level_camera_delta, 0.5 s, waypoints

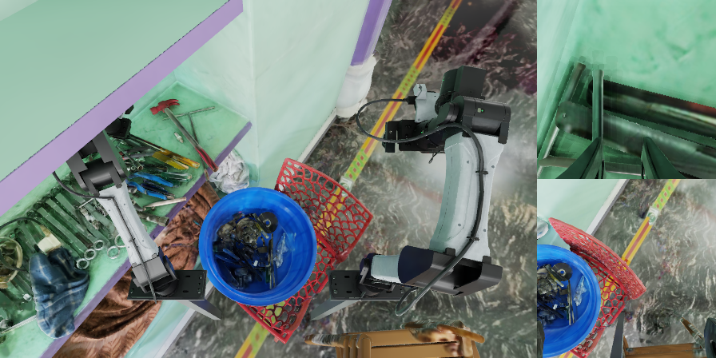R 331 562 419, 0 88 47, 100 1 -1, 98. L -493 820 633, -3 95 30, 98 8 -18, 25. Camera 868, 1 87 49, 100 -1 0

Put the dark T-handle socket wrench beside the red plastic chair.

R500500500500500500500 L485497502498498506501
